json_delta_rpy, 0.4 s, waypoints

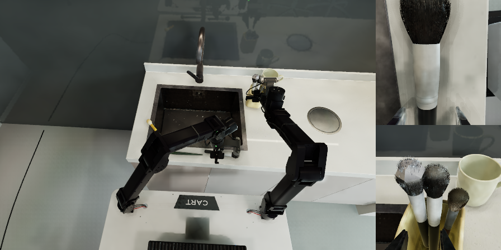R 524 -292 144, 91 1 -41, 2 -100 1, 31. L 244 -94 20, -4 -21 -98, -99 10 2, 44. Camera -143 34 912, 51 2 -86, 4 -100 0

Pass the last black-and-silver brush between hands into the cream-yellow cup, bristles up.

{"right": {"position": {"x": -73.8, "y": 12.3, "z": 67.8}, "rotation": {"roll": 0.3, "pitch": -2.4, "yaw": 1.7}, "grip": 0.36}, "left": {"position": {"x": 0.2, "y": -4.7, "z": -14.7}, "rotation": {"roll": -0.4, "pitch": 0.0, "yaw": 0.2}}}
